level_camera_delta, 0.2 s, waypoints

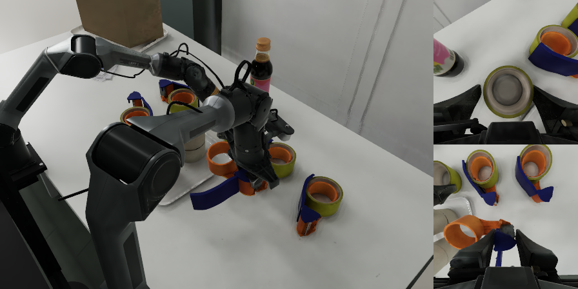R 73 605 548, 8 99 15, 54 8 -84, 40. L 61 711 822, 57 82 -3, -5 0 -100, 99. Camera 749, 0 69 73, 100 0 0

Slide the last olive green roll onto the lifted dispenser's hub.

R500500500500501500460 L504502495499500499460
